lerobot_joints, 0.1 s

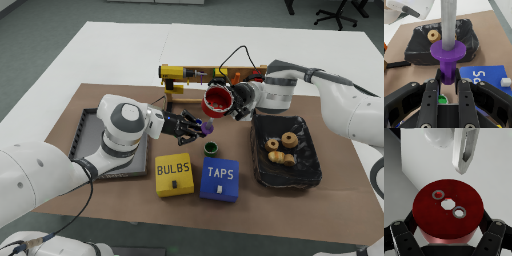R joints -25 29 52 -102 87 62 53, 386 -21 482, -69 52 51, -70 -65 -28, 78. L joints -9 -20 -23 -139 -85 129 120, 422 17 276, 13 -87 -48, -98 -4 -18, 22. Camera 17 7 866, 58 7 -81, 10 -100 -1
{"right_j1.pos": -25.4, "right_j2.pos": 28.9, "right_j3.pos": 51.7, "right_j4.pos": -101.6, "right_j5.pos": 86.7, "right_j6.pos": 62.5, "right_j7.pos": 52.9, "right_grip.pos": 89, "left_j1.pos": -9.1, "left_j2.pos": -19.6, "left_j3.pos": -22.7, "left_j4.pos": -138.6, "left_j5.pos": -85.4, "left_j6.pos": 129.0, "left_j7.pos": 119.8, "left_grip.pos": 25}

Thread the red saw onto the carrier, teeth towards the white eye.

{"right_j1.pos": -22.3, "right_j2.pos": 34.1, "right_j3.pos": 50.3, "right_j4.pos": -98.2, "right_j5.pos": 81.9, "right_j6.pos": 61.3, "right_j7.pos": 56.3, "right_grip.pos": 43, "left_j1.pos": -9.1, "left_j2.pos": -19.6, "left_j3.pos": -22.7, "left_j4.pos": -138.6, "left_j5.pos": -85.4, "left_j6.pos": 129.0, "left_j7.pos": 119.8, "left_grip.pos": 0}
